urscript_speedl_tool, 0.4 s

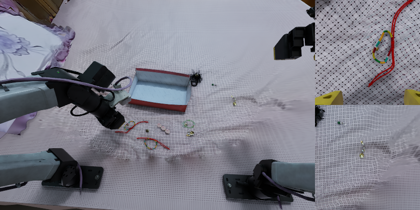R 370 234 324, 4 86 50, 100 -1 -6, 94. L -173 455 274, 20 96 20, 71 0 -70, 52. Camera 548, -2 81 59, 100 3 0

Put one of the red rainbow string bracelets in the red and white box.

speedl(in_tool([0.000, 0.000, 0.000, 0.00, 0.00, 0.00]), a=5) # right
rq_move(0) # right
speedl(in_tool([-0.001, 0.023, 0.026, -0.02, -0.03, 0.08]), a=5) # left
rq_move(115) # left
